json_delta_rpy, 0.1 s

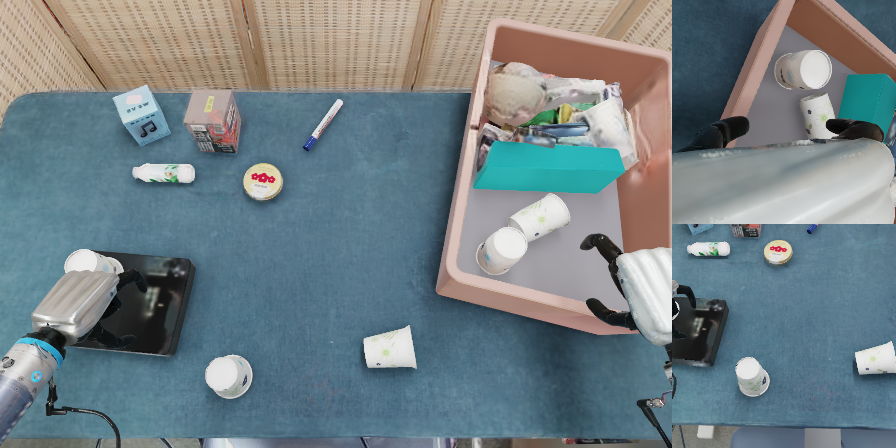R 397 -359 260, 36 28 -89, 89 18 42, 66, tips -1 88 128, -10 142 143, -21 77 98, -34 85 78, -49 82 69. L 358 288 141, -3 -37 -93, 100 -8 0, 66, tips -11 83 131, 0 139 143, 12 80 93, 28 85 80, 45 83 72. Camera 236 -16 855, 36 0 -93, 1 -100 1

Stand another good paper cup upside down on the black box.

{"right": {"grip": 0.76}, "left": {"position": {"x": -14.8, "y": -21.1, "z": -3.5}, "rotation": {"roll": -0.2, "pitch": -0.2, "yaw": -2.8}, "grip": 0.77}}
